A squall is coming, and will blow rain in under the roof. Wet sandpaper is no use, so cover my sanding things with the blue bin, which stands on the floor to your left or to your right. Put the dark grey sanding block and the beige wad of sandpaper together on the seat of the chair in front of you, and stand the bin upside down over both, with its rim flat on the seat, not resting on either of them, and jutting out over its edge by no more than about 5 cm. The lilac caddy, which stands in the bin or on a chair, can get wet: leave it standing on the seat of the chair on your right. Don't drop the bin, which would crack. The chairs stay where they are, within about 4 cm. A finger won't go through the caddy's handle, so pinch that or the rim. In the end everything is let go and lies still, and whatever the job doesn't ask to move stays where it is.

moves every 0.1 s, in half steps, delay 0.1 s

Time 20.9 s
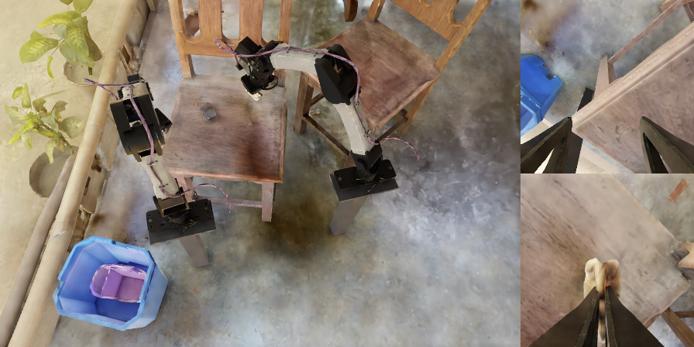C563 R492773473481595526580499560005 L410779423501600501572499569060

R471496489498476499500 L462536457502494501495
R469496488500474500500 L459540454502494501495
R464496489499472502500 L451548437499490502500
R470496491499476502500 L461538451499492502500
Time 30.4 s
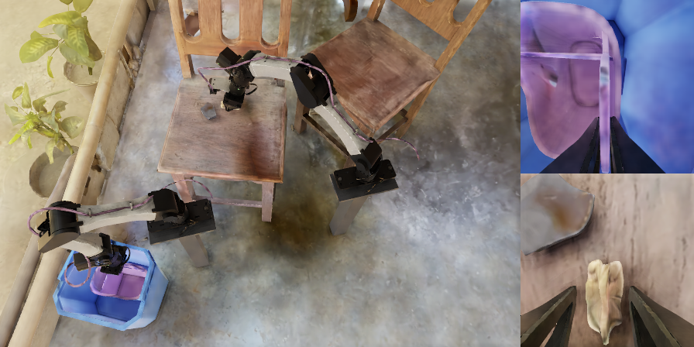C563 R469789469466594504513500599049 L366859335489599504516498599007

L477476491
L477478491
L485484494
L495494497
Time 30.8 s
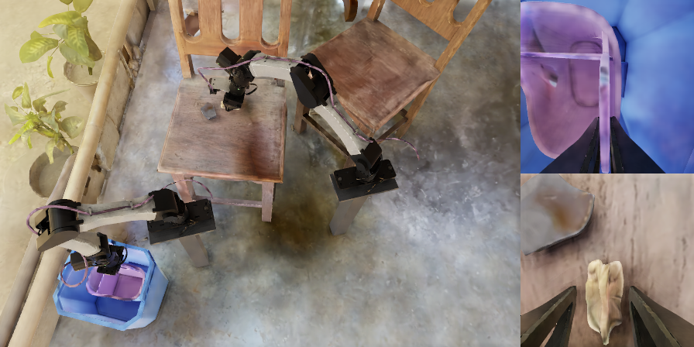C563 R469789469466594504513500599049 L363857334486599503516499599007

L504502501
L507504500
L506502499
L504502498
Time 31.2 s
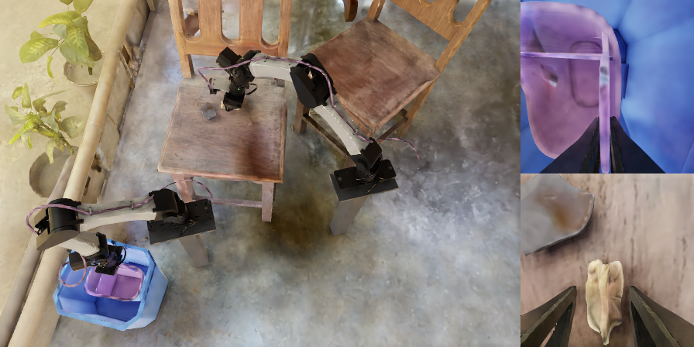C563 R469789469466594504513500599049 L363856334486599503516499599007

hold
hold
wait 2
R502492501 L502480501
R503486499 L503458499
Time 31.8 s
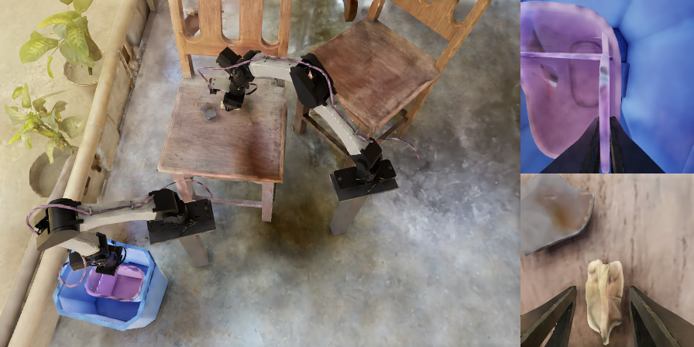C563 R469789469466594504513500599049 L363856333487599502516500599007

R503482499 L497428498
R504478498 L487408494
R504476498 L481416492
R503472499 L488418492
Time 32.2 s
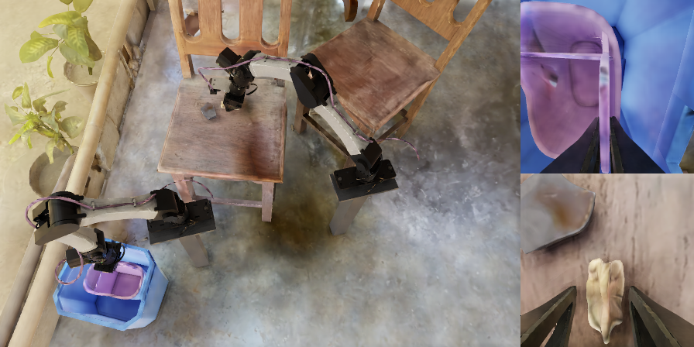C563 R470789469466594504513500599049 L364846334487599503516500599007

R503468499 L502420497
R502464501 L510414500
R499462502 L510436500
R499456502 L507436497
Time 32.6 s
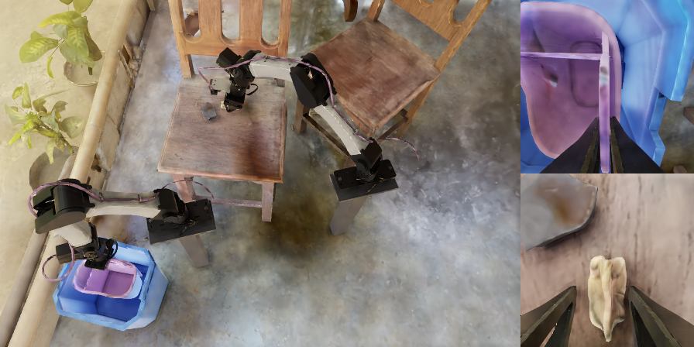C563 R471789468467594503513501599049 L362832333485599502516501599007

R498450503505500503500 L508432496
R498444503505500506500 L511416495
R497444505505500506500 L508432496
R497444508505500506500 L505430496
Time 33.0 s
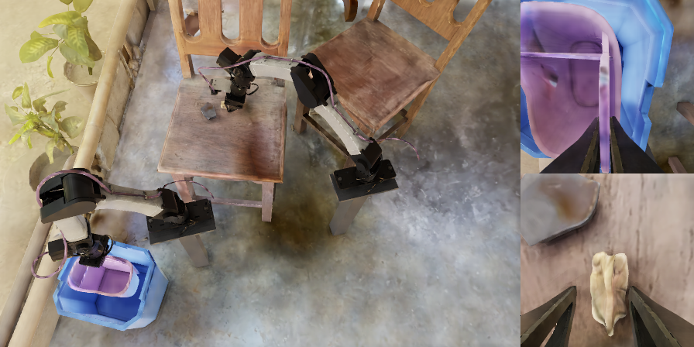C563 R471788468468595503513502599049 L362821333485599502516501599007

R499450504 L511430498
R501452503 L513416499
R499452504 L508432498
R498446506504500505500 L503428495
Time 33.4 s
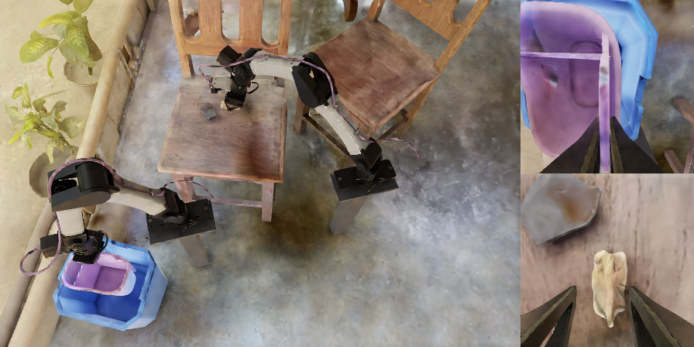C563 R471786468468595503513502599049 L363810332485599502516500599007

R497442508505500506500 L502424494
R497438508505500506500 L498408492
R497442508505500506500 L493424493
R497442508505500506500 L495422494
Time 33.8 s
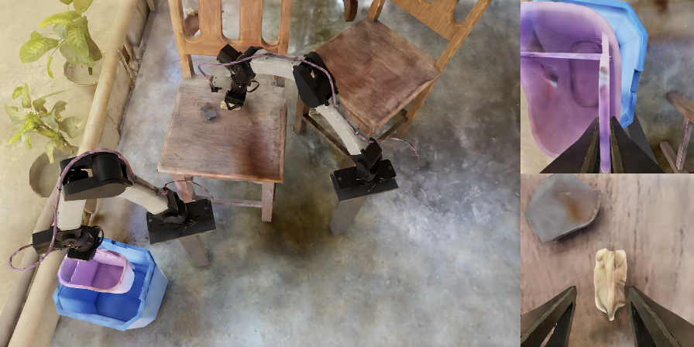C563 R472784467468595502513502599049 L363799332486599502516500599007

R500442507505500506500 L499420497
R500440507505500506500 L502406497
R500442507505500506500 L499422497500504500493
R499440509505500506500 L502424511499512502493
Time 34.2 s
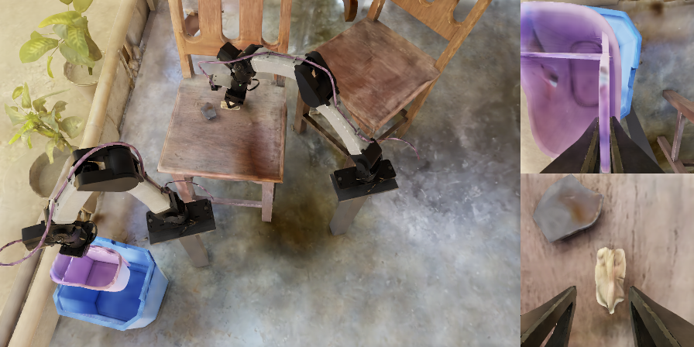C563 R472782467468595503513502599049 L363787332486599502516500599007

R500438507505500506500 L511426527500520500493
R500436507507500507500 L514414536501528498493
R500442507505500506500 L506428531500524500493
R502440508505500506500 L505432538501530503493
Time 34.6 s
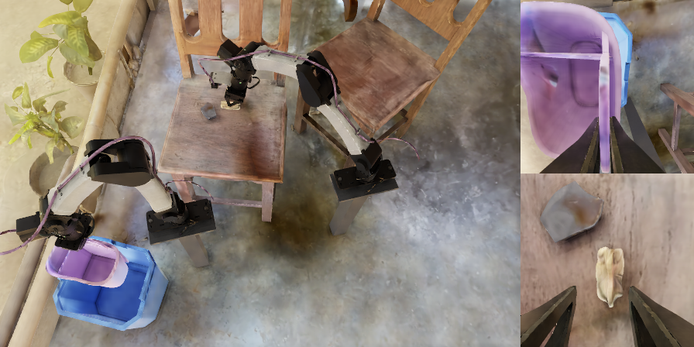C563 R472779467467594503513501599049 L365777335487599503523500597007

R503442507505500506500 L512436550502534501493
R504442505505500506500 L514436554502536501493
R504434505507500507500 L515430562501542503493
R504430505507498507500 L516432565502544504493
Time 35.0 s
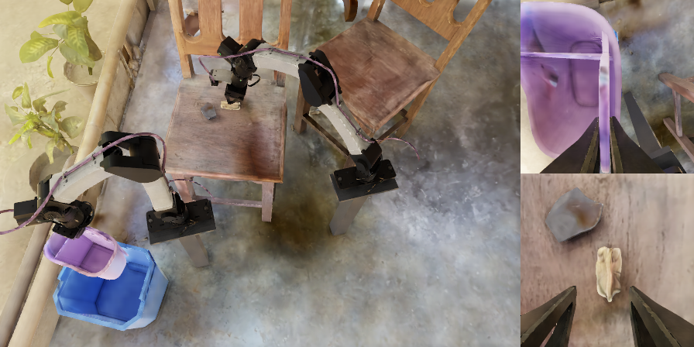C563 R472775467466594504513501599049 L368769342488599504538501593007

R504436505507498507500 L514442556502538504493
R505436503507498507500 L518442559502540504493
R505432503509498508500 L522442564502544504493
R503436502507498507500 L517448556502538504493
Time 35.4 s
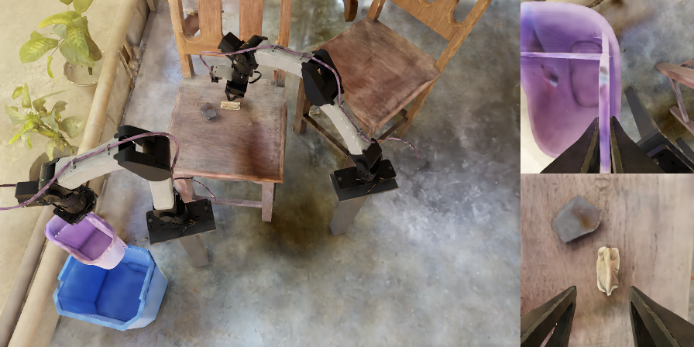C563 R473771467465593505513499599049 L371762351489599506555501583007

R505434503509498508500 L518446559502540504493
R506436502507498507500 L521444561502542504493
R506444502507498507500 L517452553502536504493
R507440500507498507500 L522448556503540507493
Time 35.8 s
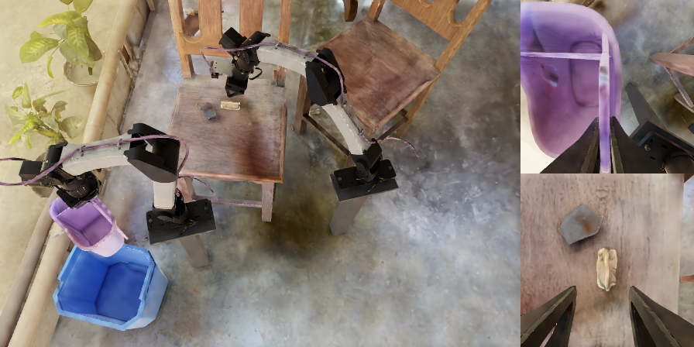C563 R473765467462592507512498599049 L375756360490599508571502570007

R507436500508498510500 L527448560503542507493
R507444500507500507500 L521454554504536505493
R510444500506500509500 L524452556504538505493
R510444500506498509500 L529450559504542505493
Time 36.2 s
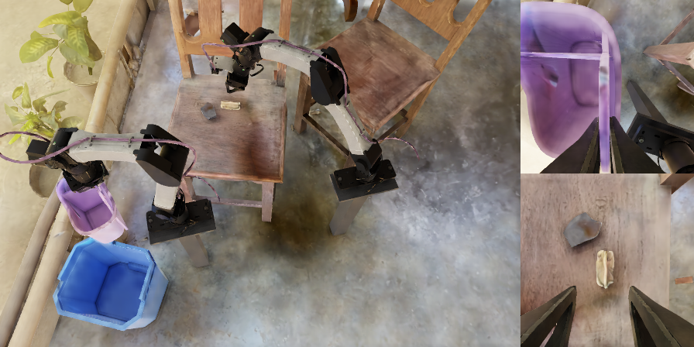C563 R473760468459591509512496599049 L380750368491599509584503555007

R508454498505498506500 L523458550504534505493
R508450498507498507500 L530452552503538507493
R508446496508498510500 L534452556503540507493
R508452496507498507500 L526458547504534505493
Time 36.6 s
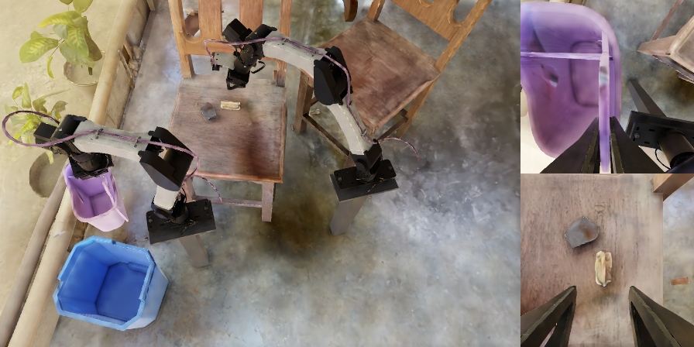C563 R474756468458590511513494599049 L385746376492599511592504538007

R505444496508498510500 L532456549504536505493
R503440499509498511500 L539456549504538505493
R503448499508498510500 L535462544504534505493
R504446498509498511500 L541460546504538505493
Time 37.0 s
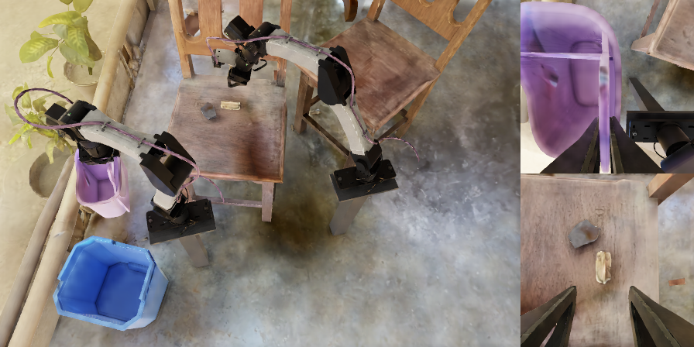C563 R474751467455589512513493599049 L391741384493599512598505519007

R504444498509498511500 L549460546504538505493
R504452498509498511500 L542464541503534502493
R502446501511498512500 L549464541505536503493
R503442499511498512500 L555464540504536501493
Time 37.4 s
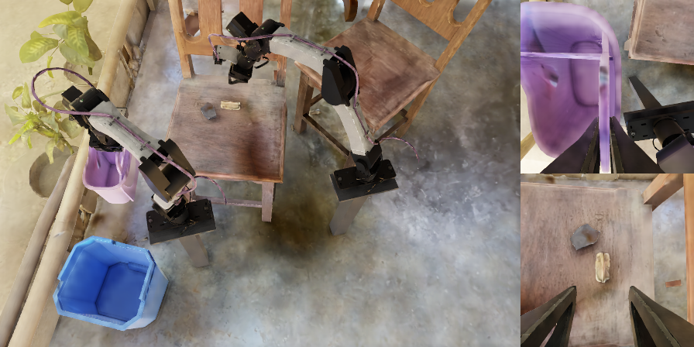C563 R475747466453587514513491599049 L398738390495599514600505499007

R499446502511498512500 L550470537504534501493
R499444502510498514500 L557470537504534501493
R500444500511498515500 L564472534506534499493
R500450500511498512500 L558474533506532499493
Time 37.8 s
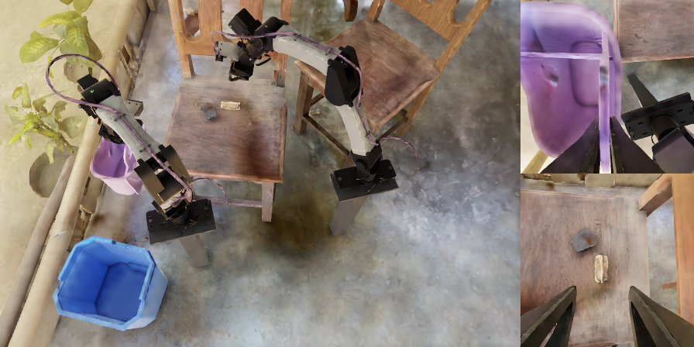C563 R476742466450585516513489599049 L407735395498599513598505479007

R500446500511498512500 L562474531507530497493
R499440502511498515500 L569476531507532497493
R499444502511498515500 L564478527507528497493
R500440500511498515500 L568478525507530497493
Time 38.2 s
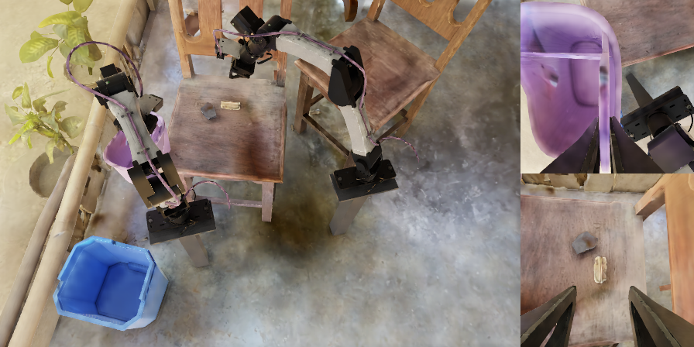C563 R476738466448584518513487598049 L418734400501599513591504459007

R500438500511498515500 L572478526507530497493
R500446500511498515500 L564478523507528497493
R500446500511500515500 L569478523508528496493
R500444500511500515500 L573478521505530496493
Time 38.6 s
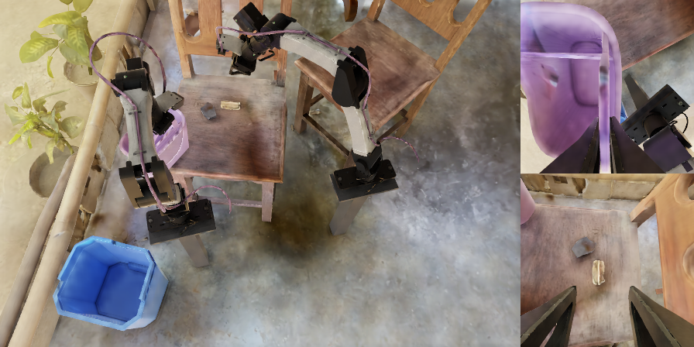C563 R477733465445581520514485598049 L429733403505599513582504442007

R499446502511500515500 L567480520505528496493
R499446502511500515500 L571482520505530496493
R500446500511500512500 L574484520503530495493
R500452500511500512500 L570484519502528497493
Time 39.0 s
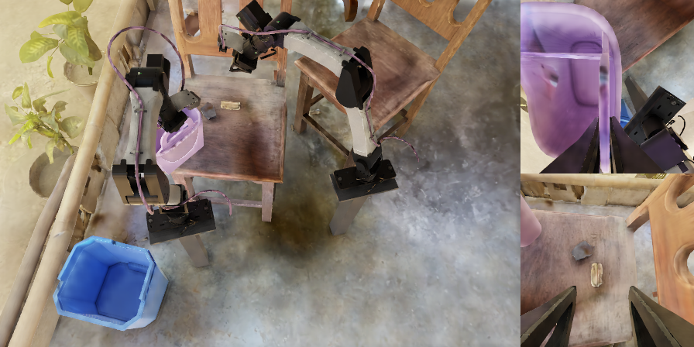C563 R477729465442578522514483597049 L440732404507599513570504428007

R500450500511500512500 L574482520503528495493
R500444500511500515500 L578482518502530494493
R499448502510500514500 L572482516502528494493
R499448502510500514500 L576484514501530496493
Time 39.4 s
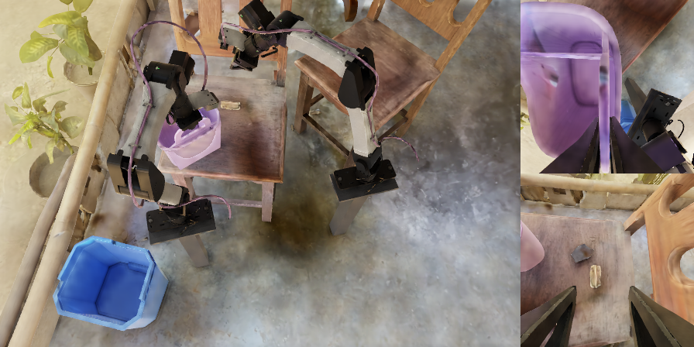C563 R477726464440577524515481597049 L451731405510599511554504416007

R500448500510500514500 L582484511501532496493
R500450500511500512500 L576484509501530496493
R500448500511500515500 L579488506501530496493
R498450499510500514500 L580490504499532497493
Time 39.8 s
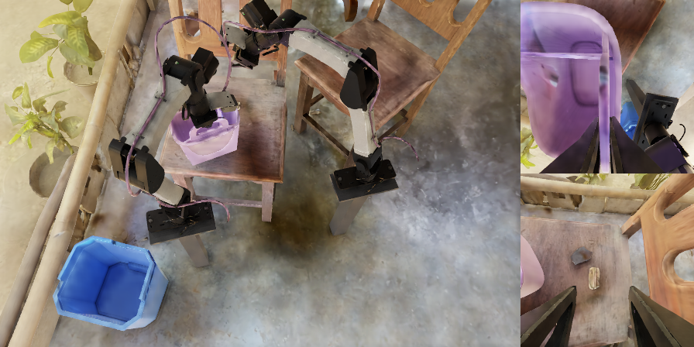C563 R478723464439575525515480597049 L463730405512599508538503408007

R499456502511500512500 L575490504499530497493
R497460501509500511500 L570496505499528497493
R499460502509500511500 L558502504501522496493
R499460502509502511500 L557504503501522496493
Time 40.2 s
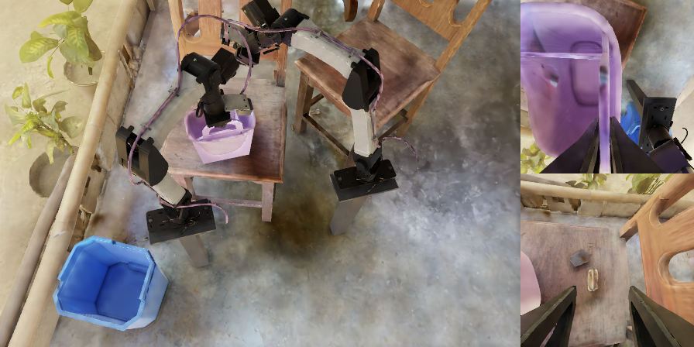C563 R478721464437573526516479596049 L473730405512599504523501403007

R499460502509502511500 L551502507502520494493
R499460502509502511500 L543504508502516494493
R501462503508502510500 L538504509502514494493
R501464503508502510500 L533506508502512494493
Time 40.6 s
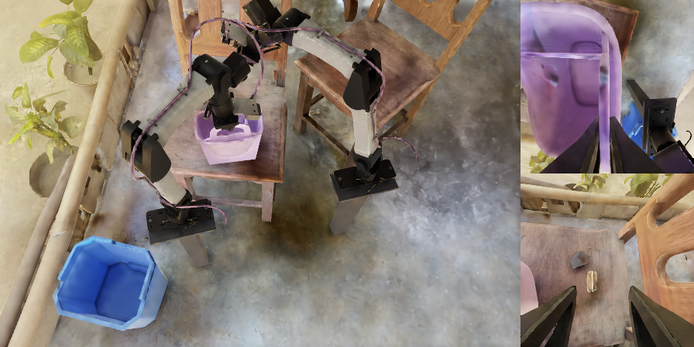C563 R478719464436572527516478596049 L478732404512599503515501401007

R501464503508502510500 L530510506499512494493
R501462503508502510500 L528514505499510494493
R501462503508502510500 L528516502498510496493
R501462503508502510500 L526516501498510496493
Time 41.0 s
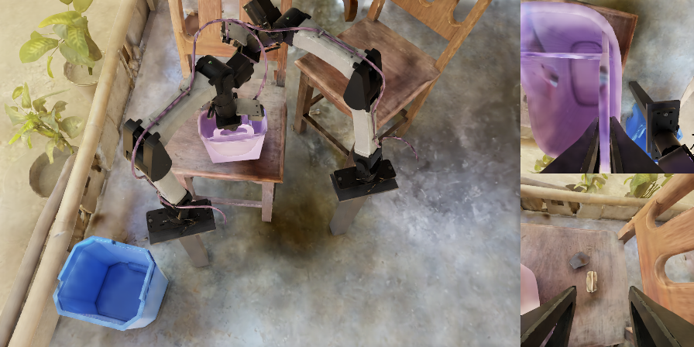C563 R478718464436572527516478596049 L480733404512599503512502401007

R501464503508502510500 L523512502498508496493
R501464503508502510500 L518508503498506496493
R501464503508502510500 L516506501498504496493
R499466502508502510500 L516504501498504496493
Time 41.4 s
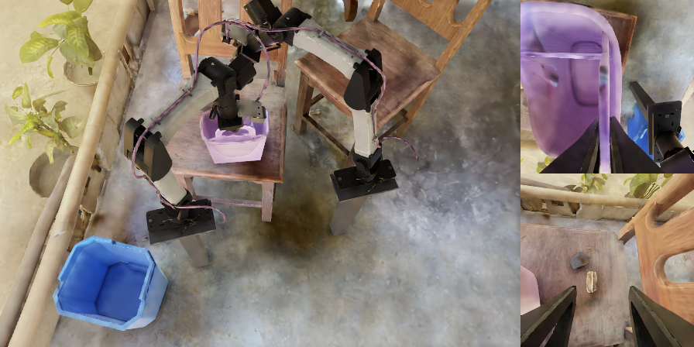C563 R478718464435571528516478596049 L481734404513599503510502401007

R499470502506502509500 L516506501498504496493
R499482502505502506500 L513504502498504496493
R499496504 L510502500
R499506504 L506500499
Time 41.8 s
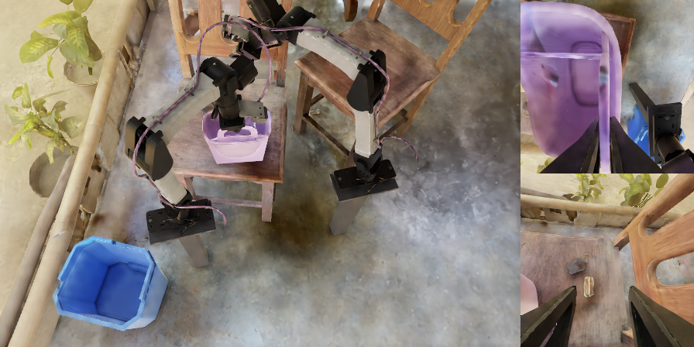C563 R478713464432567530518475595049 L483735405514599502509501400007

R501506503
R501506503
R499506502
R501506503
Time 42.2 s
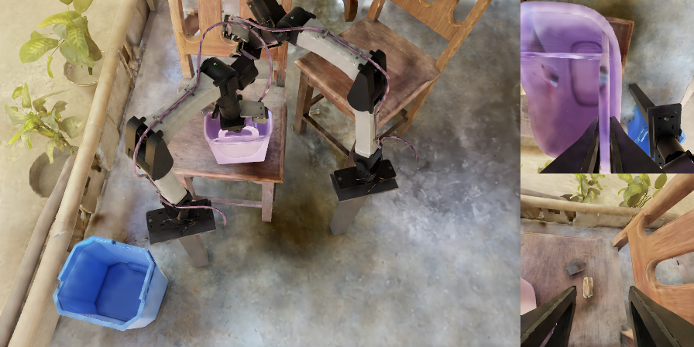C563 R478713464432567531518475595049 L483735404514599502508501400007

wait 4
L499512502
L499522502
L499522502
L499518502
L502514504
